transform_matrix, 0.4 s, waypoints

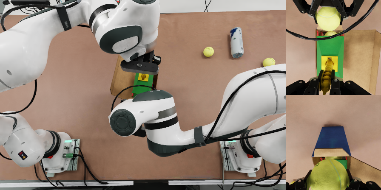R 151 41 313, 43 -10 -90, 21 98 0, 68. L 271 26 414, 0 0 -100, 16 99 0, 19. Camera -81 21 1039, 35 1 -94, 0 -100 -1
right matrix: -0.879 0.214 0.426 0.151 0.191 0.977 -0.097 0.041 -0.436 -0.004 -0.900 0.313; gripper: 0.068
left matrix: -0.988 0.157 0.004 0.271 0.157 0.988 0.004 0.026 -0.003 0.004 -1.000 0.414; gripper: 0.019

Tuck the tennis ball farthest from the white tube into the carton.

right matrix: -0.892 0.183 0.414 0.159 0.166 0.983 -0.077 0.043 -0.421 0.000 -0.907 0.293; gripper: 0.028
left matrix: -0.988 0.157 0.002 0.271 0.157 0.988 0.005 0.026 -0.001 0.006 -1.000 0.414; gripper: 0.000
